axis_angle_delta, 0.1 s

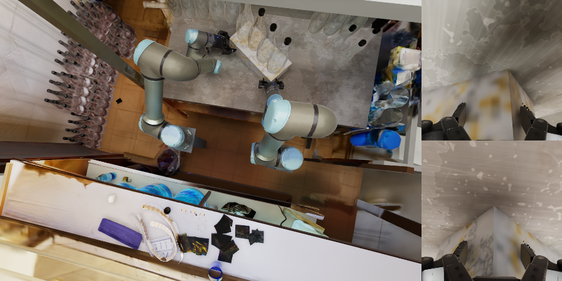R 449 -159 57, 66 7 -74, -12 99 -1, 70. L 638 97 55, 30 -73 -61, 92 38 0, 72. Camera -26 -5 1282, 4 11 -99, 19 -98 -10

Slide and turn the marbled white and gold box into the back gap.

right position: 1.3 -0.8 0.3; rotation: 0.11 -0.41 0.90 2.6
left position: -0.2 -0.5 0.1; rotation: -0.27 -0.01 0.96 1.8; gripper: 7.1
